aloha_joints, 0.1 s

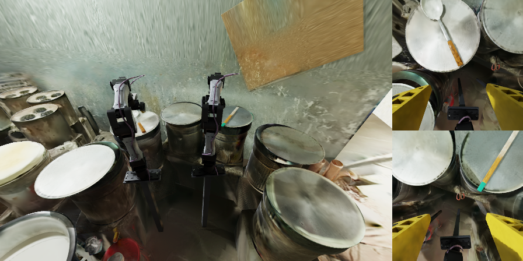R joints -15 80 97 -82 -7 -9, 285 -259 1103, 42 0 -91, -7 -100 -4, 94. L joints 12 81 95 -81 4 8, 292 246 1093, 40 0 -91, 5 -100 2, 94. Camera -600 -64 1601, 79 -8 -61, -10 -100 0
[0.203, 1.413, 1.665, -1.412, 0.078, 0.133, 1.00, -0.269, 1.404, 1.696, -1.440, -0.116, -0.163, 1.00]

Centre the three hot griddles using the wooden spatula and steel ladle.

[0.184, 1.517, 1.662, -1.354, 0.043, 0.012, 1.00, -0.317, 1.492, 1.680, -1.358, -0.081, -0.097, 1.00]
